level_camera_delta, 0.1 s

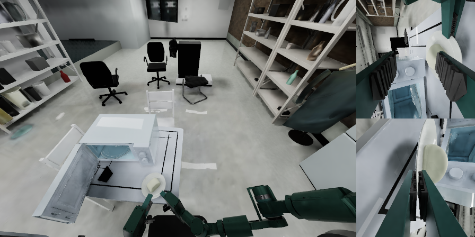R -97 828 216, -67 43 60, -33 -90 29, 4. L -151 727 162, 27 34 90, -10 94 -32, 47. Base. Camera 877, 0 69 73, 100 1 0

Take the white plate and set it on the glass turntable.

R503490500505501506496 L500500500500500500499 B500500500
